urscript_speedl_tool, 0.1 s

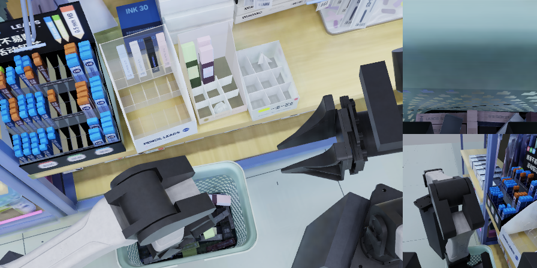R 117 579 194, -96 26 -9, -9 0 100, 31. L -85 1070 213, -16 76 63, 98 2 21, 20. Camera 775, 0 93 37, 100 0 0

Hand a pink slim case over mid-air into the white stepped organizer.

speedl(in_tool([0.000, 0.000, 0.000, 0.00, 0.00, 0.00]), a=5) # right
rq_move(147) # right
speedl(in_tool([0.003, 0.003, 0.010, 0.00, 0.00, 0.00]), a=5) # left
rq_move(182) # left
